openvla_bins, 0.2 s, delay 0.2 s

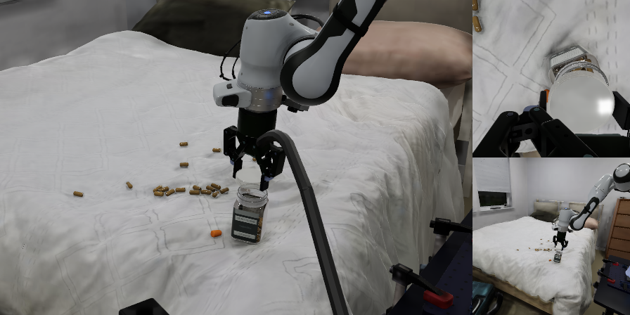R 29 48 1310, -8 88 47, 76 36 -54, 68. Camera 687, 0 -92 -39

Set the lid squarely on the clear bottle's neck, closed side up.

128 132 130 128 128 128 79
